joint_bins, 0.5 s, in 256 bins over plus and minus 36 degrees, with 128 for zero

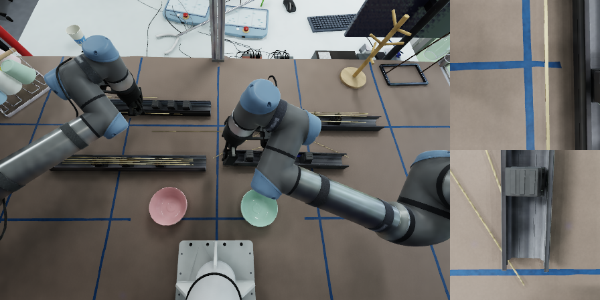R joints 33 -49 98 -86 116 162, 426 -32 155, 0 24 -97, -100 1 1, 88. L joints -52 -126 -80 -98 -124 -138, 612 302 95, 0 0 -100, 100 -2 0, 2. Camera 164 -16 808, 37 -2 -93, -1 -100 2

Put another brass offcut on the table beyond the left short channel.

128 128 128 128 128 128 254 114 89 207 97 121 141 1
